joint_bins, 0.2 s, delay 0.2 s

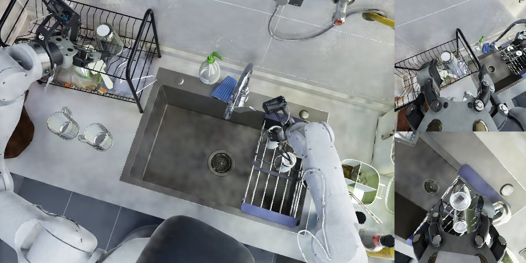R joints 10 -81 -39 -47 19 -19 39, 600 -65 44, 25 33 -91, 79 -61 0, 77. L joints 82 -21 -129 -106 6 -7 -75, 450 469 404, 81 -18 -56, -22 -98 0, 88. Camera 185 19 1173, 23 13 -96, 49 -87 0

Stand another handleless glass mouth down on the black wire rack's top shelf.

125 127 127 131 127 127 126 161 128 128 128 128 128 128 128 187
